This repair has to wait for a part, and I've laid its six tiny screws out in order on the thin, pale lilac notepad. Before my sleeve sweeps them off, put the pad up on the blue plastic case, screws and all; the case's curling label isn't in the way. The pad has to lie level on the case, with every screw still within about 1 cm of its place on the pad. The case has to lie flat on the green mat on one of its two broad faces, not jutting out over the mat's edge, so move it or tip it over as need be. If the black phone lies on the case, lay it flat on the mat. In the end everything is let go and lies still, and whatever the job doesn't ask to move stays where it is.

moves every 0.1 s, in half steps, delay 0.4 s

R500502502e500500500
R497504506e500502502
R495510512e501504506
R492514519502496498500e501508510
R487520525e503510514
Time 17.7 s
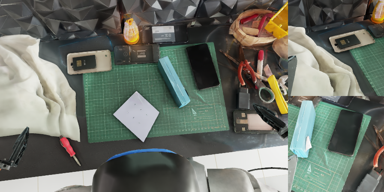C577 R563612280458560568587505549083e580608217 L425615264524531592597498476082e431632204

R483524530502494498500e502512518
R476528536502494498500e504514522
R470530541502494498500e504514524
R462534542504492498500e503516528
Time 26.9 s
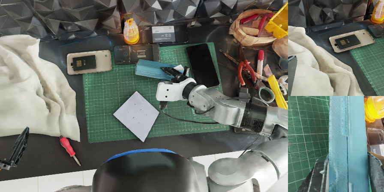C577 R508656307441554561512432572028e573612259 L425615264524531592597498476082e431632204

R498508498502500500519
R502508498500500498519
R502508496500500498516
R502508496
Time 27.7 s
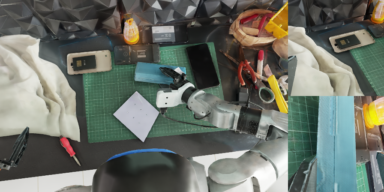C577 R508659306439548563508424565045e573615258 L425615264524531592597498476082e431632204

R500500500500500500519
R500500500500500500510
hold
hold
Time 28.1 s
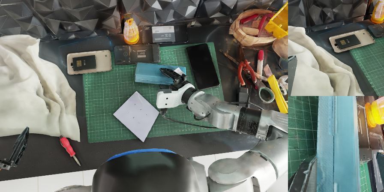C577 R508660305440548563507424565049e573615258 L425615264524531592597498476082e431632204

hold
R498498498
R499498494
R497496486
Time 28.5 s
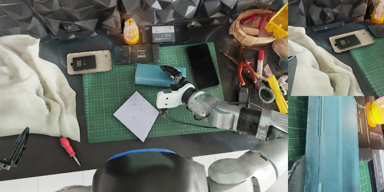C577 R508660305440548563507424565064e573615258 L425615264524531592597498476082e431632204

R496494480
R498494478
R500492478
R501484474
R499474472
R497472474
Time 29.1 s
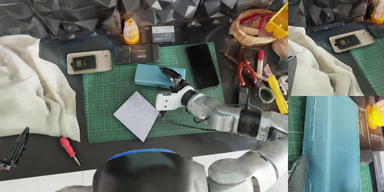C577 R507659303439548563508424565064e573615258 L425615264524531592597498476082e431632204

R498474478
R499484488
R501492494
hold
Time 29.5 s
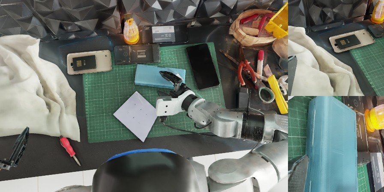C577 R507656299439548563507424564064e575613257 L425615264524531592597498476082e431632204

hold
hold
R500500496494496497500
R500502496490492495500
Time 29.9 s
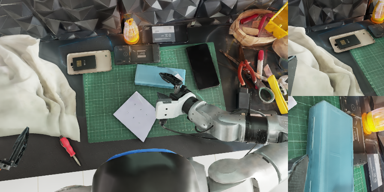C577 R507653298440548563507424565064e575612256 L425615264524531592597498476082e431632204

R497502494483484490487
R495504491479478486487
R495508489474474481482
R495510487470470481488
R497510488470470479483
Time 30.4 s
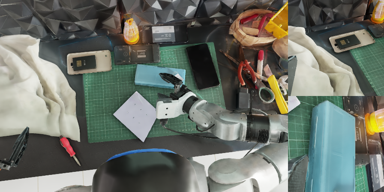C577 R507653297439552560504426567061e575610257 L425615264524531592597498476082e431632204

R499510490470472479488
R499510490470472479483
R495510489468470481489
R497512490468470479487
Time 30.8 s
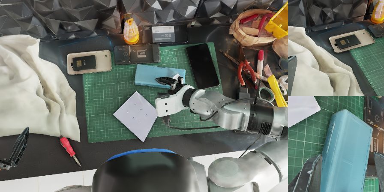C577 R505654295436565541485438577038e574606259 L425615264524531592597498476082e431632204

R499518490468472479492
R501522490470472479493
R501526490470472479500
R501524492472474479500
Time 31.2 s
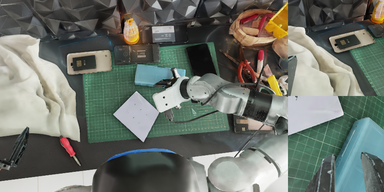C577 R504656293440578516463455581018e571605264 L425615264524531592597498476082e431632204

R503522494474476481500
R504516498479484486500
R502512500483486488500
R500508500485486490500
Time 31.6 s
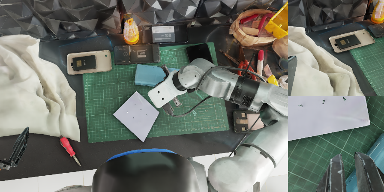C577 R503660290449586491444475579009e565607270 L425615264524531592597498476082e431632204

R498508500485486490500
R500506502489490493500
R500504502491490493491
R498502502491490493491
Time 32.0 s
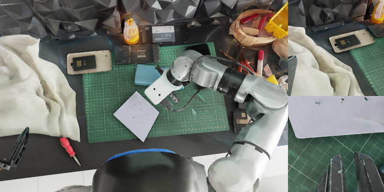C577 R503663289459588474433490574009e559609274 L425615264524531592597498476082e431632204

R496500504494494495500
R497496506
R499494506
R497494506
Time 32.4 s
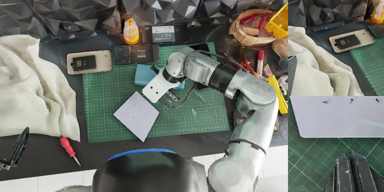C577 R503665288466587465427499569000e555611276 L425615264524531592597498476082e431632204

R497494506
R497494506
R498494502
hold
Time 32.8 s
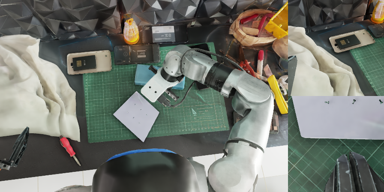C577 R503666287468587463426502567000e553612277 L425615264524531592597498476082e431632204

hold
hold
hold
L502500502e500500500
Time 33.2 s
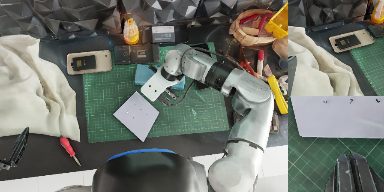C577 R503665288468587463426501568000e553611277 L425615264524531592597498476082e431632204

L503502508500502500500e498500504
L511506515498506502500e495500508
L518510526496510502500e493500511
L523514534496514504500e490498515
L532516541495516506500e490498519
L540520546493518507500e488498523
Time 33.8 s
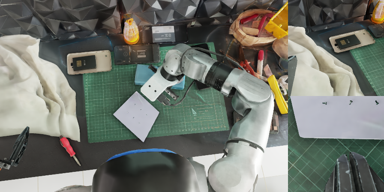C577 R503665288468587463426501567000e553611277 L425615265524531592597497475082e431632204

L547522551493520507500e485496525
L557526554493524507500e485494527
L563528552493526507500e487494529
L571528551493526509500e485492533
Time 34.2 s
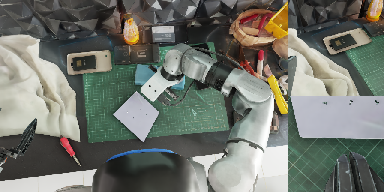C577 R503665288468587463426501568000e553611277 L428618271530534589595498469082e429632207

L578532548493526509500e485492535
L584534543493526509500e487490535
L589538535491526509500e487490535
L592540527491524509500e486488537
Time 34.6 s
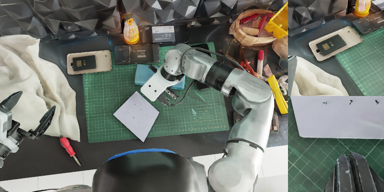C577 R503665288468587463426501568000e553611277 L437623280539539584591500458082e427632212

L591544519489524509500e488488535
L590546509489522507500e491486533
L584548500487520507500e491484533
L579550490485518507500e493486531
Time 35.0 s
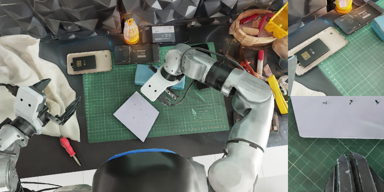C577 R503665288468587463426501568000e553611277 L450629287547546575584503446082e425630218

L572552483483516508500e493484531
L563554476483512510500e493484529
L553556469481510512500e493482525
L544556462481508512500e494484523
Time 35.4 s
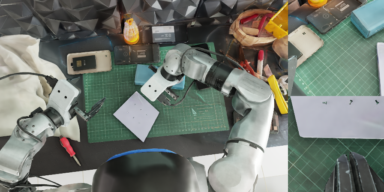C577 R503665288468587463426501568000e553611277 L464638289553554566577502436082e423628223

L534554459481506512500e496484520
L524552456481502512500e496484518
L516546457481500514500e496484518
L508542457481500514500e496484518
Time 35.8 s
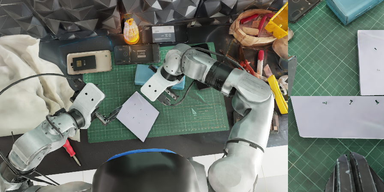C577 R503665288468587463426501568000e553611277 L474648285552565556573500431082e422625228

L504538456483500514500e497486514
L498536460484498515500e497488510
L498528464487498513500e499490510
L495522467487498511500e499490508
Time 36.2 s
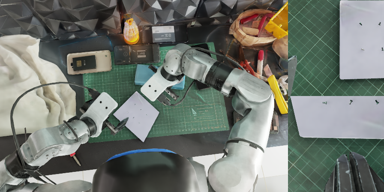C577 R503665288468587463426501568000e553611277 L477657278546575547573498431082e421622231

L495516473491500509500e499492508
L496510480493500507500e499494506
L499504488e499496506
L504498496e499498506
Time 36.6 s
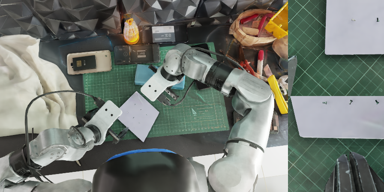C577 R503665288468587463426501568000e553611277 L475664271538584539574498433082e420620233

L506494501
L506492503
L506492503
L506492503
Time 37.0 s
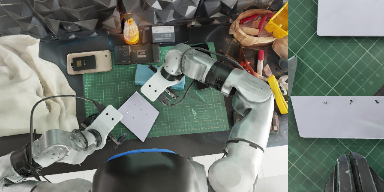C577 R503665288468587463426501568000e553611277 L474666267533587535575498434082e420619233

L504494502
L502496502
hold
hold
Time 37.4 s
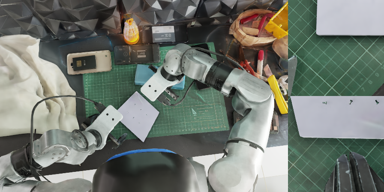C577 R503665288468587463426501568000e553611277 L474666267533587535575498434082e420619233

hold
hold
R500504500 L506502497500500500490
R498508498 L513506491500500500490
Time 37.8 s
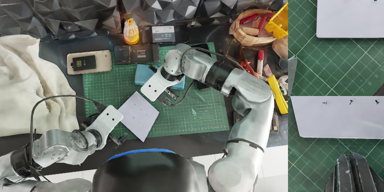C577 R503665288468587463426501568000e553611277 L474666268534587536575499433082e420619234

R498510496 L517508486498500500494
R498512496 L516508483
R499512494 L514508485
R497510494 L513508487
R498510496 L511506489
R499510494 L511506489498500500492
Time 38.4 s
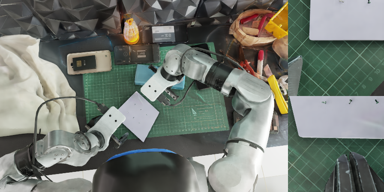C577 R503665288468587463427501568000e553611277 L476666267534587537575499433073e421621234

R499512494 L509506491500500500492
R498512496 L511508489
R499512494 L509508491
R498512496 L509508493
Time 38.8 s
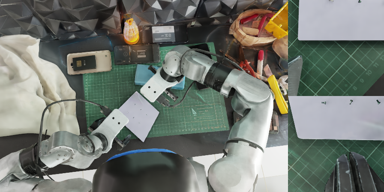C577 R502666288468587463426501568000e553612277 L478667265533587537575499434071e422623235

R498512496 L509508493
R498512496 L509508493
R499512494 L509510491e503504506
R501510494 L507508493e501500506
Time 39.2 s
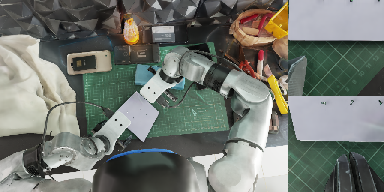C577 R502667287468587463427501568000e553612277 L479668264534587536575499434066e423625235

R499510494 L505510494
R499512494 L502510496
R498514496 L502512500
R498514496 L502510500
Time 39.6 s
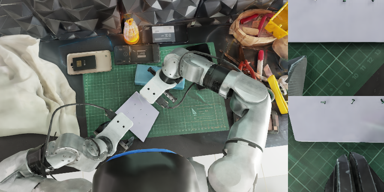C577 R502668287468587464427501568000e553613277 L481669263534587536575499434066e423626236

R500510498 L500508498
R500508496 L500506496
R500506496 L500506496
R500506496 L500504498
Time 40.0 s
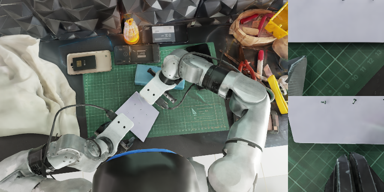C577 R502670287468587463427501568000e552613277 L481670264534587537575499434066e423626236

R500506496 L500504496
R500506496 L500504496
R500504496
R500504498
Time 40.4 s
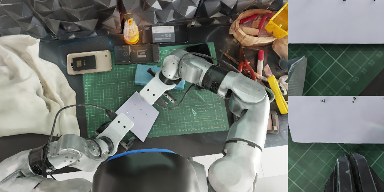C577 R502670287468587463426501568000e552614277 L481670264534587537575499434066e424626236

R500504496
R500504498
R502504498
R502504498
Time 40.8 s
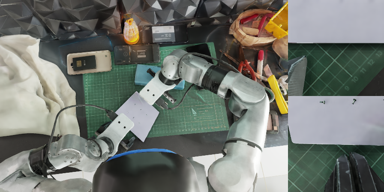C577 R502670287467587463426501567000e552614277 L481670263534587537575499434066e424627236

R500504496
R502504498
R502504498
R502504498 L500504500
R502504498 L500506500
R502504498 L498506498
R500504496 L498506498
R500504496 L496506496
R502504498 L496506496
R502504498 L496506496
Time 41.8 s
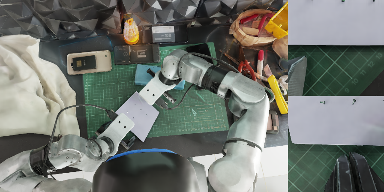C577 R502670287467587463426501567000e552614277 L481671264534586538575500434065e424627236

R502504498 L496506496
R502504498 L496506496
R502504498 L496506496
R502504498 L496506496
R502504498 L496506496
R502504498 L496506496
R502504498 L496506496
R502504498 L496506496
R500502496 L496502496
R500500496 L496500496
R499498494 L498498498
R497498492 L502496502
R495498489 L505498507
R493498489 L509498509
